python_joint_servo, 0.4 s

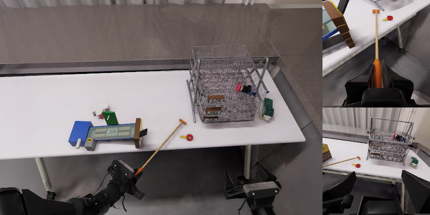R joints 5 -1 2 -4 14 -2, 185 -282 159, 97 7 -22, 10 -99 13, 100. L joints -57 95 -14 -18 -39 3, 219 69 45, 59 -51 -62, -65 -76 1, 15. Camera 7 -2 773, 57 -4 -82, -4 -100 1
right.servo_j([0.090, -0.019, 0.040, -0.074, 0.244, -0.040])
right.gripper.move(0.100)
left.servo_j([-0.999, 1.662, -0.246, -0.311, -0.684, 0.057])
left.gripper.move(0.015)

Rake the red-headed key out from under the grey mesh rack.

left.servo_j([-1.186, 1.949, -0.767, -1.090, -0.720, 0.443])
left.gripper.move(0.000)
